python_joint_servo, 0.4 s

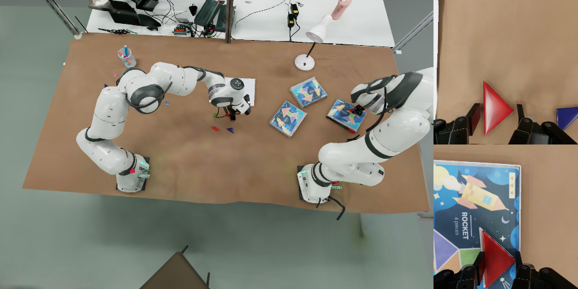R joints -26 17 -8 -141 6 167 -97, 431 -826 43, 13 -8 -99, 84 -52 16, 40. L joints -37 46 -25 -96 27 135 10, 361 -41 15, 0 0 -100, -99 -10 0, 51. Camera -209 18 1172, 31 2 -95, 6 -100 0
right.servo_j([-0.447, 0.295, -0.138, -2.463, 0.107, 2.915, -1.689])
right.gripper.move(0.040)
left.servo_j([-0.654, 0.803, -0.430, -1.671, 0.472, 2.357, 0.178])
left.gripper.move(0.051)

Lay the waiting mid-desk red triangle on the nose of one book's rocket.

right.servo_j([-0.447, 0.295, -0.137, -2.464, 0.108, 2.916, -1.690])
right.gripper.move(0.054)
left.servo_j([-0.651, 0.795, -0.434, -1.674, 0.467, 2.353, 0.181])
